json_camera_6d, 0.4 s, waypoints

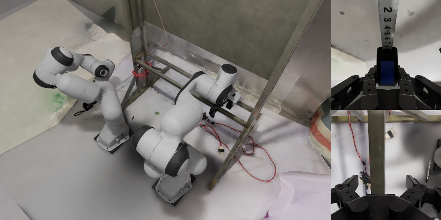R 280 3 1293, 2 55 83, -63 65 -42, 85. L -527 -40 1605, -51 85 14, 73 52 -45, 31. Camera 1383, 0 -58 -82
{"right": {"position": [0.280, 0.003, 1.293], "rotation": [0.779, 0.515, -0.358, -0.627, 0.653, -0.424], "gripper": 0.085}, "left": {"position": [-0.527, -0.040, 1.605], "rotation": [0.453, 0.133, 0.882, 0.728, 0.516, -0.452], "gripper": 0.031}}

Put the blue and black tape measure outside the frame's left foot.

{"right": {"position": [0.280, 0.003, 1.293], "rotation": [0.779, 0.515, -0.358, -0.627, 0.653, -0.424], "gripper": 0.085}, "left": {"position": [-0.499, -0.031, 1.620], "rotation": [0.363, 0.112, 0.925, 0.776, 0.513, -0.367], "gripper": 0.001}}
